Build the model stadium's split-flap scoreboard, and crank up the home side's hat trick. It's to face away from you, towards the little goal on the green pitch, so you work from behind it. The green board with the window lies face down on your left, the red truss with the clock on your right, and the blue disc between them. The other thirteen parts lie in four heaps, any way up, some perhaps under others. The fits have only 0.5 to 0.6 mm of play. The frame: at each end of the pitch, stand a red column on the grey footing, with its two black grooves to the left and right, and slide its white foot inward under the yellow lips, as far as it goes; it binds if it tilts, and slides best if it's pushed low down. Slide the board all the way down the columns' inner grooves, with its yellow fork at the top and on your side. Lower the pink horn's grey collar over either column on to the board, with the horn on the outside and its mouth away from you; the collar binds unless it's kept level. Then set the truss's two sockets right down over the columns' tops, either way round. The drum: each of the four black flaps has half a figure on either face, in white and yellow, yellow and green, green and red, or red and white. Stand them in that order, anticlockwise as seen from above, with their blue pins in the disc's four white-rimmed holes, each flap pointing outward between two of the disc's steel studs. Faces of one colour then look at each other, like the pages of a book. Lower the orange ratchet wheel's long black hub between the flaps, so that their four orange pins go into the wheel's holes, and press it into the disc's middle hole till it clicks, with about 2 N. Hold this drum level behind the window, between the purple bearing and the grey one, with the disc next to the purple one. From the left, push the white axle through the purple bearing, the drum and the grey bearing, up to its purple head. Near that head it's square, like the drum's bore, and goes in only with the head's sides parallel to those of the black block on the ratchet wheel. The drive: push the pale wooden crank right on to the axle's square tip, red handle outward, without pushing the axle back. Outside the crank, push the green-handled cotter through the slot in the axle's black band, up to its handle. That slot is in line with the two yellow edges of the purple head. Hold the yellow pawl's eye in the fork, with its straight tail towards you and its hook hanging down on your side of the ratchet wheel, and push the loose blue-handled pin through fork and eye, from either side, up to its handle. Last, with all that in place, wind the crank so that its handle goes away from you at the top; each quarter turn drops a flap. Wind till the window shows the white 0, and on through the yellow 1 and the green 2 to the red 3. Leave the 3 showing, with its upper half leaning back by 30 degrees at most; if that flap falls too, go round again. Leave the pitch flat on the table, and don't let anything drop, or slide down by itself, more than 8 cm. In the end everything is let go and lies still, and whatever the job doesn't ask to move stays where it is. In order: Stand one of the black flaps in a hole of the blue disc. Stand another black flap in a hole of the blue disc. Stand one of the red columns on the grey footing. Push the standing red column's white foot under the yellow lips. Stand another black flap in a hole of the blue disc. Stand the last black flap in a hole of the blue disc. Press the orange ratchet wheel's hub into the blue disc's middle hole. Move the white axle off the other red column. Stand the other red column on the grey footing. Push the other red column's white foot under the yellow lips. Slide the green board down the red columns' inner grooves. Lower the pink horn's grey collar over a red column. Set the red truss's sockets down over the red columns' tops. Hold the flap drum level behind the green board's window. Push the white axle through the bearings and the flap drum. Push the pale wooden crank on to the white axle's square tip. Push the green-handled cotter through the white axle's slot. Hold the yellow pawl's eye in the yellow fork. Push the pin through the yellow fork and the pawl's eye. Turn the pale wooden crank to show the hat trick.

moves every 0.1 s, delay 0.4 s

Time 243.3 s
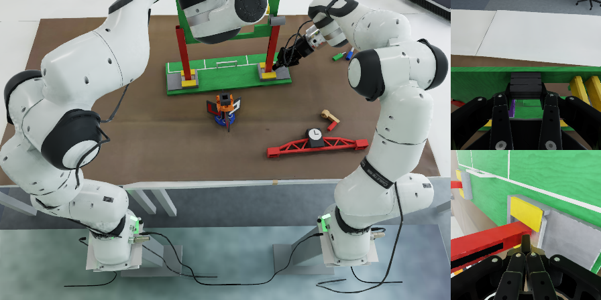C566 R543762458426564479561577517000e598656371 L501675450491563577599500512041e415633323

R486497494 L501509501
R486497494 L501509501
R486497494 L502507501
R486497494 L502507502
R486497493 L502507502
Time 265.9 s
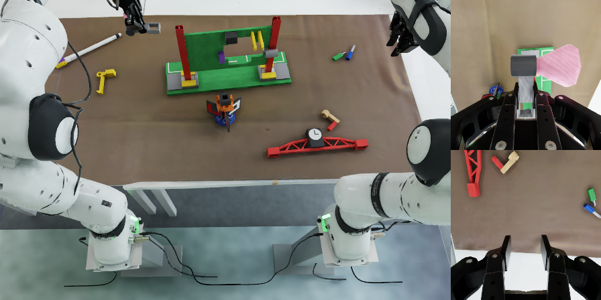C566 R626697422499600498491502600039e607631305 L432692439514599505493496600020e401631318

L521501510498497498490
L518500508499497498490
L516500506499497498490
L514499506499498498490
L514500506499498498490
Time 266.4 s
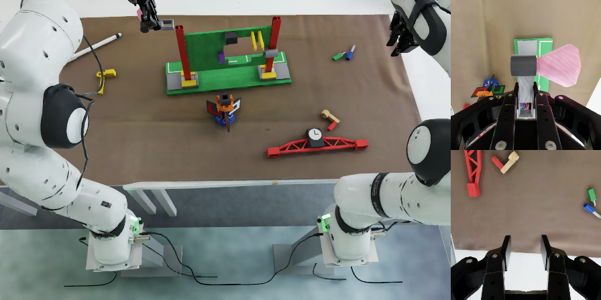C566 R626697422499600498491502600039e607631305 L441694444515599504491498600020e404632325

L514500506499498498490
L514500505499498498490
L511499504499498498490
L509498503499498498490
L507498502499498498490
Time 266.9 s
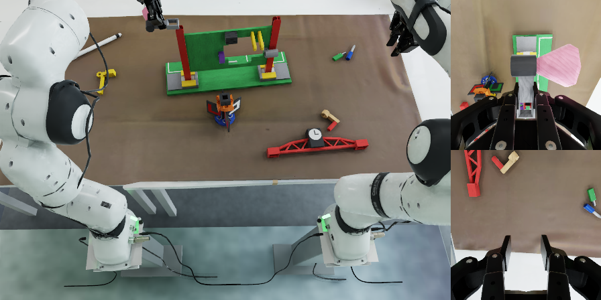C566 R626697422499600498491502600039e607631305 L445695446515599503490498599020e405633328

L506497502499498498490
L506497501499498498490
L506497501
L505498501
L503499501
